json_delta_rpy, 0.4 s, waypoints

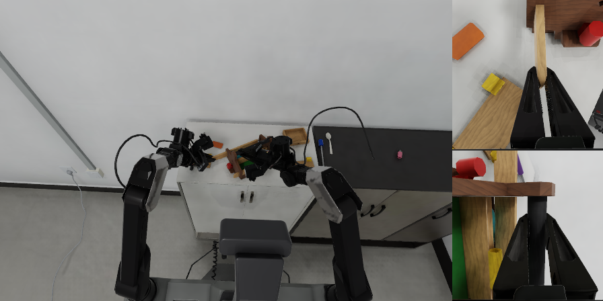R 459 7 117, 46 83 -32, 33 18 93, 16. L 462 120 60, 36 -68 -64, -88 -47 0, 7. Camera -84 50 927, 56 2 -83, 3 -100 0

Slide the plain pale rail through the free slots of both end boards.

{"right": {"position": {"x": -0.9, "y": -1.8, "z": -8.4}, "rotation": {"roll": -0.8, "pitch": 1.7, "yaw": -0.2}, "grip": 0.00}, "left": {"position": {"x": 6.8, "y": -13.4, "z": -0.3}, "rotation": {"roll": 0.2, "pitch": 0.2, "yaw": 0.4}, "grip": 0.03}}
